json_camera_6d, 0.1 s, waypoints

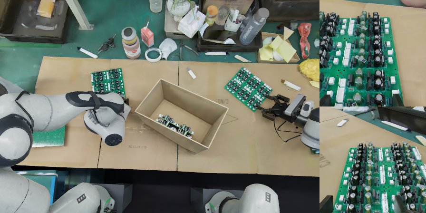R 535 -26 1077, -63 -43 64, 69 -69 21, 78. L -237 -40 1119, -14 -50 86, 98 -18 5, 79. Camera 1073, 0 -29 -96
{"right": {"position": [0.535, -0.026, 1.077], "rotation": [-0.355, -0.576, -0.736, 0.690, -0.693, 0.210], "gripper": 0.078}, "left": {"position": [-0.237, -0.040, 1.119], "rotation": [-0.131, -0.847, -0.515, 0.981, -0.185, 0.054], "gripper": 0.079}}

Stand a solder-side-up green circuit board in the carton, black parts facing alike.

{"right": {"position": [0.533, -0.027, 1.075], "rotation": [-0.360, -0.579, -0.731, 0.690, -0.693, 0.209], "gripper": 0.078}, "left": {"position": [-0.238, -0.040, 1.119], "rotation": [-0.130, -0.847, -0.516, 0.980, -0.190, 0.065], "gripper": 0.039}}
